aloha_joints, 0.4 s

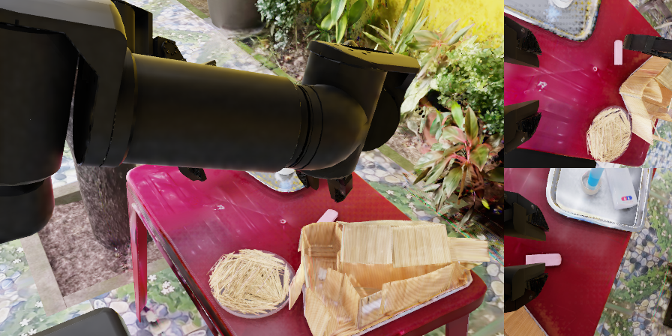R joints -77 -10 96 -62 -124 42 -42, 516 41 74, 27 17 -95, 37 -93 -6, 33. L joints 4 47 -13 -125 -1 50 -57, 354 197 81, 19 -52 -83, -91 -40 4, 48. Camera -25 -615 740, 40 70 -59, 86 -50 0
[0.074, 0.823, -0.233, -2.178, -0.011, 0.881, -0.998, 0.58, -1.342, -0.174, 1.669, -1.078, -2.156, 0.731, -0.731, 0.40]

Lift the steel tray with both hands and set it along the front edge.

[0.146, 0.794, -0.057, -2.179, 0.045, 0.997, -0.949, 0.49, -1.342, -0.174, 1.669, -1.078, -2.156, 0.731, -0.731, 0.39]
